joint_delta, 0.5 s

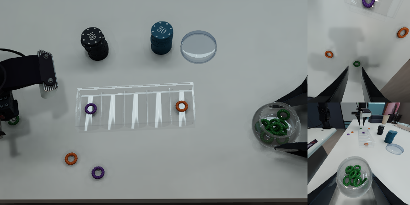R joints -2 111 52 -35 -69 -97, 291 -156 25, 1 94 -35, 100 -1 0, 74. L joints -2 102 73 -58 0 74, 330 294 39, 1 0 -100, -97 -25 -1, 32. Camera 5 3 685, 45 6 -89, 0 -100 -7

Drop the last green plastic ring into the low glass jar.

R500500500500500500459 L515509486510503516501
